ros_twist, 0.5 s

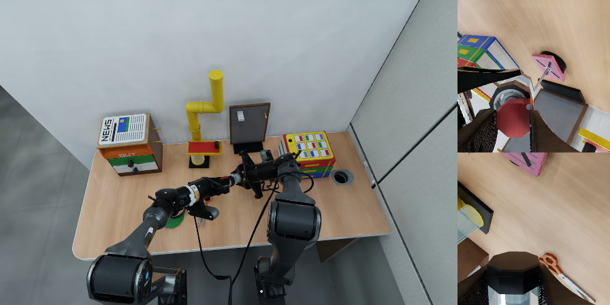R 313 -77 106, 28 61 -74, -79 -28 -54, 36. L 281 -25 143, 51 -67 -54, 42 74 -53, 28. Camera -118 -34 916, 55 -2 -83, -7 -100 -2

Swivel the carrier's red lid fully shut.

right_twist: {linear: {x: 0.000, y: 0.001, z: -0.001}, angular: {x: -0.09, y: 0.09, z: 0.07}}
right_gripper: {position: 0.000}
left_twist: {linear: {x: -0.011, y: -0.006, z: -0.005}, angular: {x: 0.37, y: -0.39, z: -0.30}}
left_gripper: {position: 0.000}
